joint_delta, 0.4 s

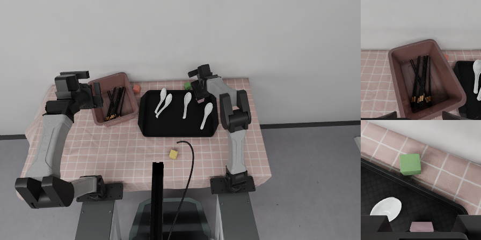R joints 10 125 92 -29 -5 -10, 479 -199 31, 45 18 -88, 38 -93 1, 29. L joints 0 71 72 -41 1 0, 336 294 250, 76 -2 -65, -2 -100 2, 73. Camera -171 -49 979, 48 -3 -88, -6 -100 0

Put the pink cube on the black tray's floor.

R499511501500498500497 L500500500500500500501
